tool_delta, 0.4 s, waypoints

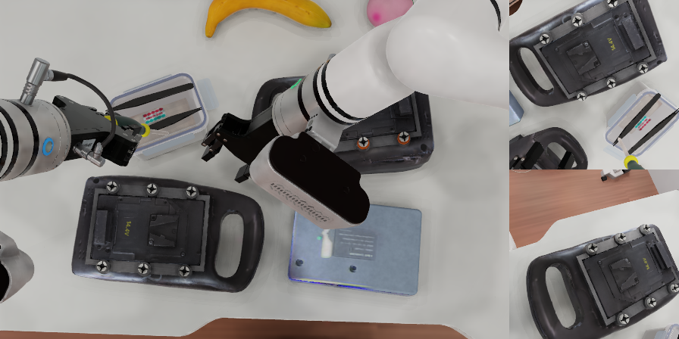R -69 628 187, -56 83 -4, -76 -49 43, 41. L -170 539 197, 18 91 37, -85 -5 52, 19. Camera 800, -6 96 27, 100 7 0

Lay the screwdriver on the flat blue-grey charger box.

R489545478488499514499 L474538512503481496481
